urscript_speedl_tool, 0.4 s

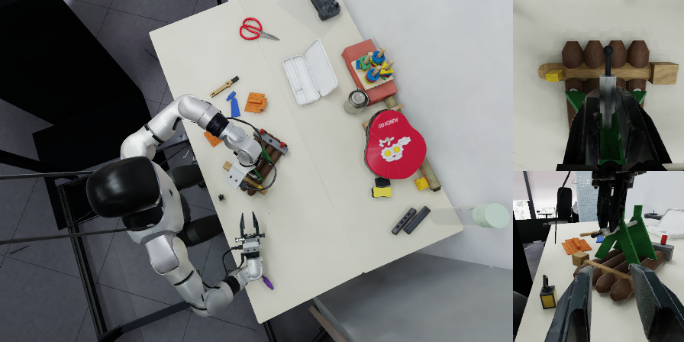R -27 941 28, -13 -9 99, 99 0 13, 29. L -39 930 166, -14 97 -21, -82 1 57, 12. Camera 1040, 0 98 19, 100 0 0

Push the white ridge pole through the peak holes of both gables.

speedl(in_tool([0.000, 0.000, 0.000, 0.00, 0.00, 0.00]), a=5) # right
rq_move(164) # right
speedl(in_tool([-0.001, -0.001, 0.000, -0.01, 0.02, -0.04]), a=5) # left
rq_move(171) # left
